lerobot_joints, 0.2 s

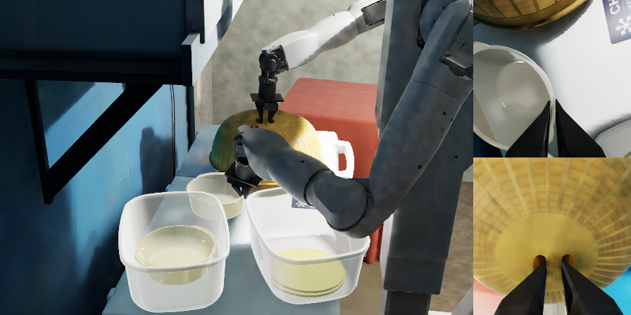R joints -38 -72 62 107 16 -20 70, 474 -358 174, 4 1 -100, 96 26 4, 22. L joints 27 25 -56 -93 -36 31 70, 493 -26 74, 8 -29 -95, -95 26 -16, 8. Camera 266 1472 916, 15 -89 -43, -99 -16 0
{"right_j1.pos": -38.2, "right_j2.pos": -71.6, "right_j3.pos": 62.2, "right_j4.pos": 107.5, "right_j5.pos": 15.6, "right_j6.pos": -19.7, "right_j7.pos": 70.3, "right_grip.pos": 25, "left_j1.pos": 27.0, "left_j2.pos": 25.4, "left_j3.pos": -56.1, "left_j4.pos": -93.4, "left_j5.pos": -36.1, "left_j6.pos": 30.7, "left_j7.pos": 70.1, "left_grip.pos": 9}

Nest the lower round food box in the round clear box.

{"right_j1.pos": -38.2, "right_j2.pos": -71.6, "right_j3.pos": 62.2, "right_j4.pos": 107.5, "right_j5.pos": 15.6, "right_j6.pos": -19.7, "right_j7.pos": 70.3, "right_grip.pos": 0, "left_j1.pos": 28.9, "left_j2.pos": 27.2, "left_j3.pos": -55.6, "left_j4.pos": -97.1, "left_j5.pos": -36.0, "left_j6.pos": 30.9, "left_j7.pos": 73.7, "left_grip.pos": 0}
